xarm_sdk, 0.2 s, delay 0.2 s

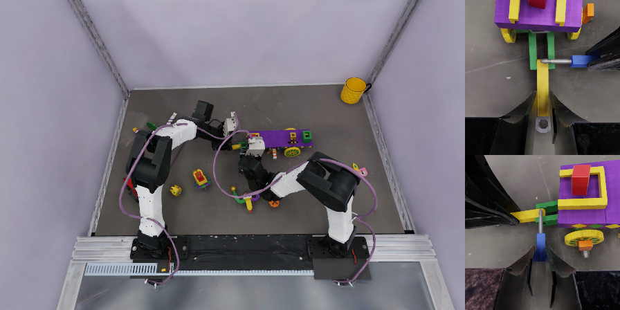R 340 5 48, 92 19 -33, 13 -97 -21, 11. L 396 59 40, 7 -77 -63, -100 -10 1, 14. Camera -162 12 954, 49 4 -87, 0 -100 -4
right.set_servo_cartesian([339.6, 5.4, 48.2, -147.2, -66.7, -23.1])
right.set_gripper_position(108)
left.set_servo_cartesian([396.1, 58.6, 39.6, 179.4, -50.6, -84.0])
left.set_gripper_position(131)

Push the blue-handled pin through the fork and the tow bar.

right.set_servo_cartesian([339.3, 2.5, 47.2, -150.4, -66.6, -20.5])
right.set_gripper_position(0)
left.set_servo_cartesian([396.4, 58.5, 39.7, 179.5, -50.7, -84.2])
left.set_gripper_position(0)
